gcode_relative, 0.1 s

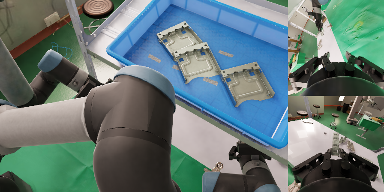R 758 -517 51, 63 53 -58, 74 -64 22, 28. L 457 -145 113, 49 -59 -64, -78 3 -62, 59. Camera 249 -602 846, 35 48 -80, 81 -58 0

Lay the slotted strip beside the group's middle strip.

T1 G91 G1 X3.4 Y-3.6 Z-2.4 A0.4 B0.8 C-0.5 S0.1
T2 G91 G1 X0.0 Y0.0 Z0.0 A0.0 B0.0 C0.0 S59.1
